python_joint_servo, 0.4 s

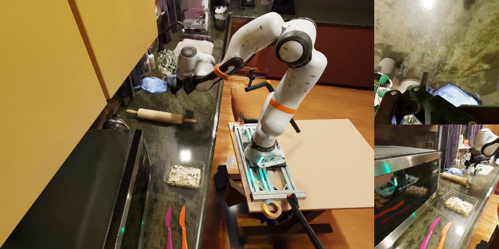R joints -24 -9 -9 -141 -32 148 39, 434 -319 123, 13 -40 -91, 76 63 -17, 88. Camera 420 647 841, -2 -69 -73, -100 3 0
arm.servo_j([-0.412, -0.162, -0.159, -2.463, -0.557, 2.586, 0.678])
arm.gripper.move(0.088)

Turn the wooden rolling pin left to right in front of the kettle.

arm.servo_j([-0.213, -0.065, -0.108, -2.250, -0.225, 2.227, 0.088])
